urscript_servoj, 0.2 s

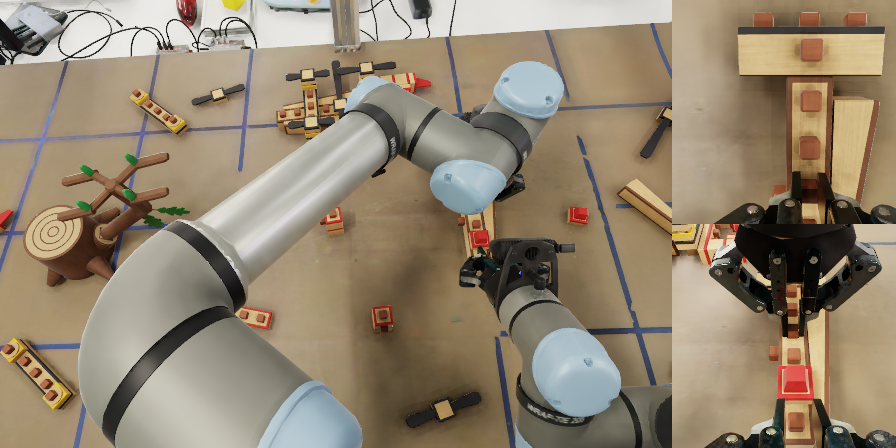R joints 91 -78 155 -213 -91 1, 428 -231 94, 71 0 -71, 0 -100 0, 21. L joints -129 -139 -60 -70 90 -38, 536 -231 63, 0 -1 -100, -1 -100 1, 14. Camera 181 -18 786, 41 5 -91, -2 -100 -7
servoj([1.5885, -1.3574, 2.7130, -3.7207, -1.5821, 0.0142]) # right
rq_move(193) # right
servoj([-2.2496, -2.4328, -1.0523, -1.2263, 1.5680, -0.6670]) # left
rq_move(215) # left

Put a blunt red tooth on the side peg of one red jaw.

servoj([1.5897, -1.3588, 2.7163, -3.7227, -1.5836, 0.0155]) # right
rq_move(194) # right
servoj([-2.2499, -2.4369, -1.0511, -1.2276, 1.5715, -0.6716]) # left
rq_move(255) # left
